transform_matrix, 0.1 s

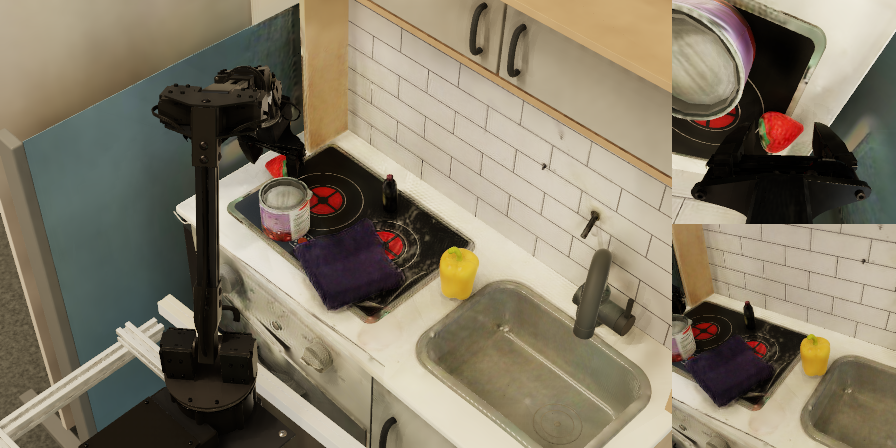R 307 237 110, 24 8 -97, -31 95 1, 51. Camera -429 -626 1103, 50 51 -70, 71 -70 0
matrix: -0.922 -0.307 0.236 0.307 -0.296 0.952 0.081 0.237 -0.250 0.005 -0.968 0.110; gripper: 0.051

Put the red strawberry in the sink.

matrix: -0.924 -0.302 0.236 0.309 -0.293 0.953 0.074 0.236 -0.248 0.000 -0.969 0.103
